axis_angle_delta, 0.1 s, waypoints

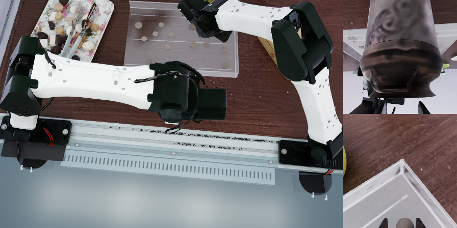R 410 -130 17, 60 -38 -71, -54 -84 0, 29. L 136 8 174, 71 -1 -71, 2 100 0, 35. Camera -166 5 817, 30 1 -95, 9 -100 2

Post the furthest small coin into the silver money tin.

right position: -0.1 -0.1 -0.2; rotation: -0.63 0.76 -0.18 0.9; gripper: 2.3
left position: -0.2 0.5 1.1; rotation: 0.58 -0.45 0.68 0.2; gripper: 3.5
